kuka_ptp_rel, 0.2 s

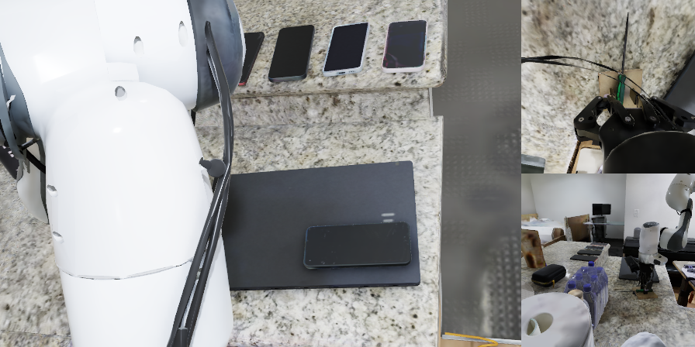R joints -8 29 34 -125 -29 146 -143, 489 260 22, -1 1 -100, 20 -98 -1, 43. Camera -144 -184 789, 69 21 -69, 6 -97 -24

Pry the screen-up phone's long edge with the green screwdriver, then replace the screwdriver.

PTP_REL {A1 -0.05, A2 0.02, A3 0.07, A4 0.02, A5 -0.04, A6 -0.03, A7 0.02}
GRIP(43.7)
